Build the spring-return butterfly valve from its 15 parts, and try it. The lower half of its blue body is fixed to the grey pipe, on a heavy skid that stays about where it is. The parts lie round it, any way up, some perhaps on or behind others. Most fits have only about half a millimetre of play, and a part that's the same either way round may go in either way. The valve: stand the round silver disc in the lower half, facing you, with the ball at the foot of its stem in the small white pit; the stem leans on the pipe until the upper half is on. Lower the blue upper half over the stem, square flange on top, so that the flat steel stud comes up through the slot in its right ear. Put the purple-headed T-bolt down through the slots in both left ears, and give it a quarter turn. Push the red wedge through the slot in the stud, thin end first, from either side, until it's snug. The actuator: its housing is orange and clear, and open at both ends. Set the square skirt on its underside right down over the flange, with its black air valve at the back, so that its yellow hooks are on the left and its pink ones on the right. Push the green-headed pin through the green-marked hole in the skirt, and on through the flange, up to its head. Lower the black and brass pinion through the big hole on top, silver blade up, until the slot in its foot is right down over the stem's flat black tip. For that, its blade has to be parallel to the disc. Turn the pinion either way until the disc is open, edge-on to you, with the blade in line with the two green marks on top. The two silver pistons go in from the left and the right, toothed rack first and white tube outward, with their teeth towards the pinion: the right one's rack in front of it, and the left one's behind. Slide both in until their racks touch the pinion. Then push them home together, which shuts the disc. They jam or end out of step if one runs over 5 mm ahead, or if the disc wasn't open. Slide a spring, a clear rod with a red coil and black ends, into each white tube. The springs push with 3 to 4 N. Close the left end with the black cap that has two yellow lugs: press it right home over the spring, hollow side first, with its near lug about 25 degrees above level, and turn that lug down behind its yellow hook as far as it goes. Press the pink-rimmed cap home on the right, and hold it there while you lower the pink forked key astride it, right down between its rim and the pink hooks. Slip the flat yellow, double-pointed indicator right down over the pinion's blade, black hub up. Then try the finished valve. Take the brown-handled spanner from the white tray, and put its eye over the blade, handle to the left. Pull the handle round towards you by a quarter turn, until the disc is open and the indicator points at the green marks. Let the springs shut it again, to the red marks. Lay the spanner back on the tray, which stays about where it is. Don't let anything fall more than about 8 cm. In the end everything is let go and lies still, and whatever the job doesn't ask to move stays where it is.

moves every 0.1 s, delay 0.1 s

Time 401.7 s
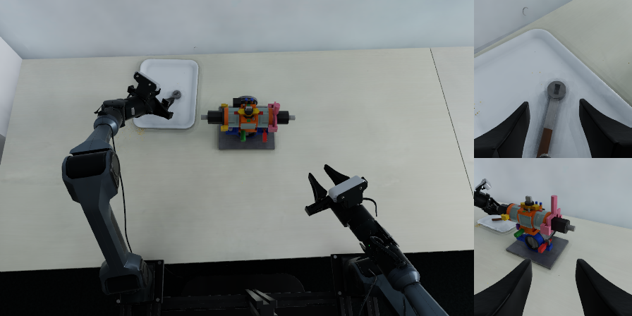C570 R553696315456525586589501546041 L447734390546561565581501441055

L505506500
L505507499
L505506499
L503504499
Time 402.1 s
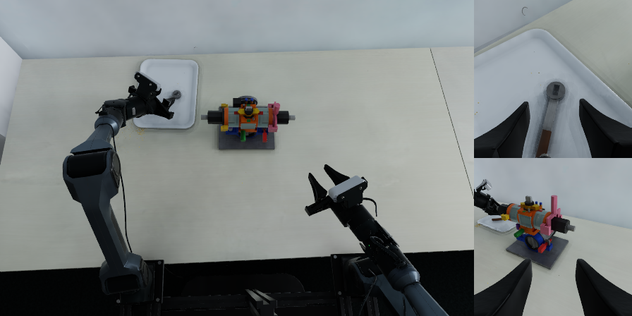C570 R553696315456525586589501546041 L448735390546561564581500442055

L501502499
hold
hold
L505508506
L509513511
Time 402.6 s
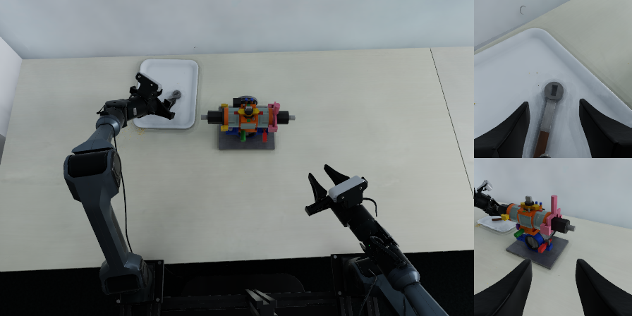C570 R553696315456525586589501546041 L448735390547561564581500441055

L511513512
L510510512
L508507512
L506506511
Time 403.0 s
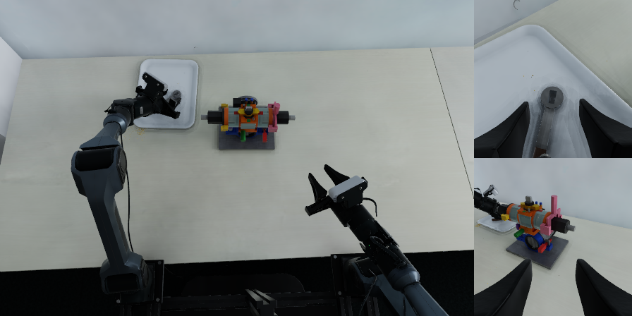C570 R553696315456525586589501546041 L452740394547561564581500441055

L505505509
L504504507
L504503506
L504502506
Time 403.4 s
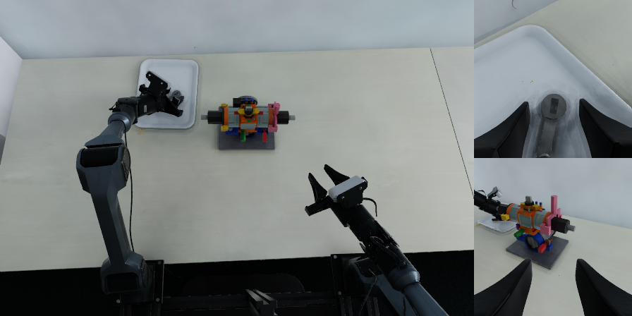C570 R553696315456525586589501546041 L453743396547561564581500441055

L504503506
L503502505
L502501503
L501499502
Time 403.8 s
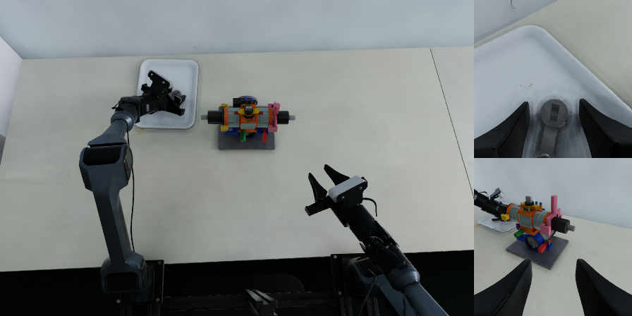C570 R553696315456525586589501546041 L454744398547561564581500441055

L500499502
L500498501
hold
hold
